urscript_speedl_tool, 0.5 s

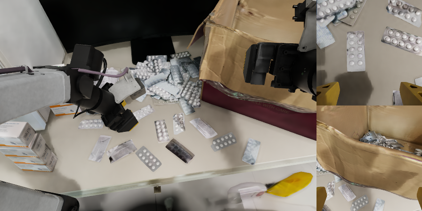R 210 264 300, 10 55 83, 99 1 -12, 94. L -109 493 379, 44 84 32, 51 6 -86, 64. Camera 573, -4 78 63, 100 5 0

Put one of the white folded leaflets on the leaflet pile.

speedl(in_tool([0.000, 0.000, 0.000, 0.00, 0.00, 0.00]), a=5) # right
rq_move(0) # right
speedl(in_tool([-0.078, 0.059, 0.009, 0.03, 0.07, 0.02]), a=5) # left
rq_move(81) # left
